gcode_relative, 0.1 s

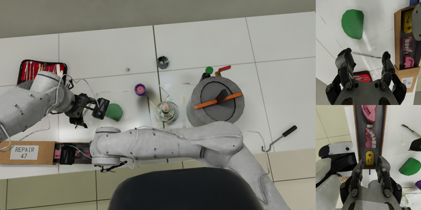R 278 223 56, 3 36 -93, 99 -10 0, 38. L 422 243 68, -9 -26 -96, -93 36 -1, 80. Camera 188 6 993, 26 -3 -97, -10 -100 0

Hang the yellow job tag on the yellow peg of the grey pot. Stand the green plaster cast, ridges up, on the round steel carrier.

T1 G91 G1 X0.0 Y0.0 Z0.0 A0.0 B0.0 C0.0 S38.0
T2 G91 G1 X3.4 Y-16.3 Z-1.9 A1.6 B-0.9 C-1.7 S79.8
